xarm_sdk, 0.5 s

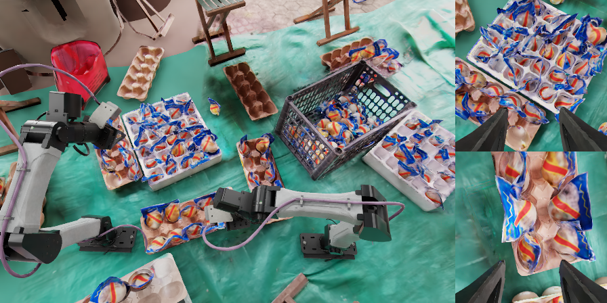R 66 -28 148, 10 35 -93, 96 20 18, 49. L 283 341 292, 52 -30 -80, -50 -87 0, 46. Camera -132 -14 966, 47 -1 -88, 3 -100 2
right.set_servo_cartesian([65.6, -28.2, 148.0, 169.2, -18.5, 105.1])
right.set_gripper_position(467)
left.set_servo_cartesian([283.5, 341.0, 291.8, -180.0, -37.0, -30.0])
left.set_gripper_position(437)

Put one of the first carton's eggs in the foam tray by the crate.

right.set_servo_cartesian([52.4, -7.8, 142.5, 167.9, -19.1, 107.0])
right.set_gripper_position(469)
left.set_servo_cartesian([283.4, 341.0, 291.6, -180.0, -36.9, -30.0])
left.set_gripper_position(447)
